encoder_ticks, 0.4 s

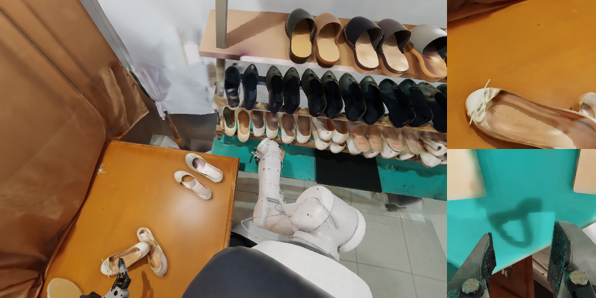R joints -69 -93 158 -81 -95 38 77, 199 -515 -111, 0 -3 -100, -97 23 -1, 40. L joints 103 -80 -90 -123 77 -3 -25, 455 237 210, 96 -16 -24, -16 -99 2, 120. Camera 186 -81 953, 22 -35 -91, -84 -54 0
1268,986,3843,1128,962,2484,2924,40,3220,1142,1026,646,2927,2012,1760,120

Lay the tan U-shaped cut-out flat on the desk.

1171,1015,3874,1097,1036,2414,2942,70,3220,1142,1026,646,2927,2012,1760,120
